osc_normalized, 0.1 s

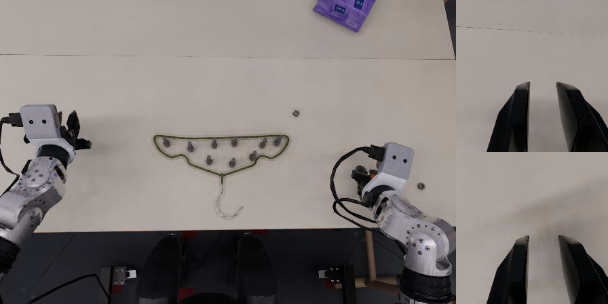R 329 -260 65, 60 -5 -80, -13 -99 -4, 24. L 339 334 93, 85 21 -49, 24 -97 0, 22. Camera 151 24 719, 26 -1 -97, 15 -99 5

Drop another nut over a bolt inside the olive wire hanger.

[-0.001, -0.084, -0.009, -0.004, 0.006, -0.075, 0.39, 0.000, 0.000, 0.000, 0.000, 0.000, 0.000, 0.46]
